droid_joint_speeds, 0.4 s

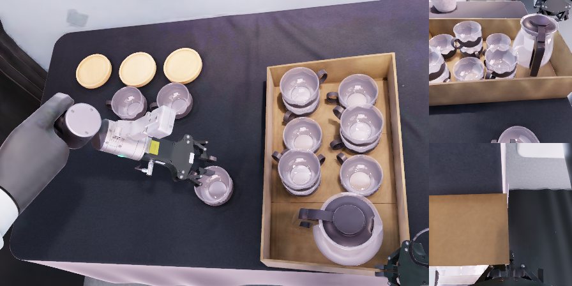R joints 47 70 -83 -119 -147 -16 -32, 247 -72 83, -1 71 -71, -100 -2 0, 3. L joints -72 57 101 -66 -46 -16 -63, 412 251 81, -1 -73 -68, -100 -1 2, 20. Camera 160 -1 875, 34 28 -90, 13 -96 -25

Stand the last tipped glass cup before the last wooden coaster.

[0.00, 0.00, 0.00, 0.00, 0.00, 0.00, 0.00, 1.00, 0.02, 0.71, 0.05, -1.27, -0.16, 1.04, 1.15, 0.72]
